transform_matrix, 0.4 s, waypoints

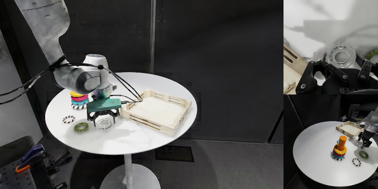R 487 95 8, 0 0 -100, -88 47 0, 88. Camera 189 -478 520, 61 63 -48, 72 -69 0
matrix: -0.474 -0.880 -0.001 0.487 -0.880 0.474 0.001 0.095 0.000 0.001 -1.000 0.008; gripper: 0.088

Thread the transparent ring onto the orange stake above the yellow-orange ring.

matrix: -0.475 -0.880 -0.001 0.488 -0.880 0.475 0.000 0.094 0.000 0.001 -1.000 0.009; gripper: 0.048
